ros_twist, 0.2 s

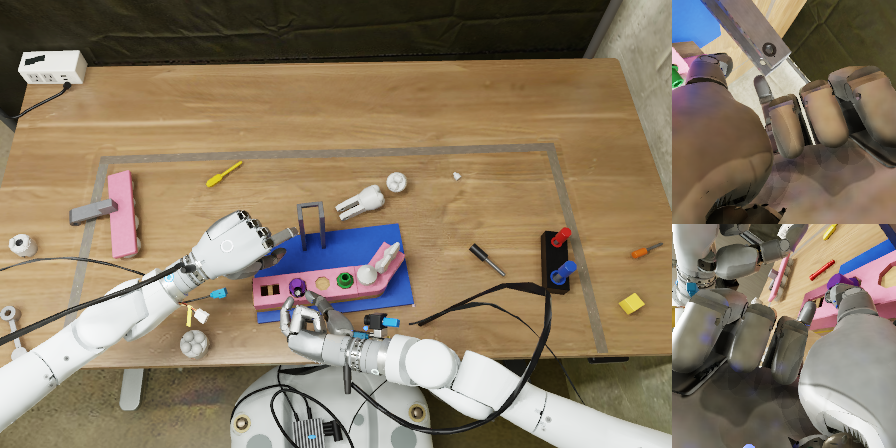R 398 49 97, 95 29 -15, 28 -96 -4, 20, tips -61 -149 226, -58 -178 226, -31 -146 129, -10 -149 126, 9 -156 117. L 487 68 149, 50 -49 -71, 49 -52 70, 27, tips -51 146 218, -50 183 219, -20 149 122, 1 151 118, 20 157 110. Camera 107 0 1036, 42 -2 -91, -6 -100 0

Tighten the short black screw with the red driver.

right_twist: {linear: {x: -0.040, y: -0.039, z: 0.041}, angular: {x: 0.04, y: 0.12, z: -0.20}}
right_gripper: {position: 0.023}
right_thumb: {thumb_x: 0.000, thumb_y: 0.000, thumb_z: 0.000}
right_index: {index_x: 0.000, index_y: 0.000, index_z: 0.000}
right_middle: {middle_x: 0.000, middle_y: 0.000, middle_z: 0.000}
right_ring: {ring_x: 0.000, ring_y: 0.000, ring_z: 0.000}
right_little: {little_x: 0.000, little_y: 0.000, little_z: 0.000}
left_twist: {linear: {x: 0.000, y: 0.000, z: 0.000}, angular: {x: 0.00, y: 0.00, z: 0.00}}
left_gripper: {position: 0.030}
left_thumb: {thumb_x: 0.000, thumb_y: 0.000, thumb_z: 0.000}
left_index: {index_x: 0.000, index_y: 0.000, index_z: 0.000}
left_middle: {middle_x: 0.000, middle_y: 0.000, middle_z: 0.000}
left_ring: {ring_x: 0.000, ring_y: 0.000, ring_z: 0.000}
left_little: {little_x: 0.000, little_y: 0.000, little_z: 0.000}
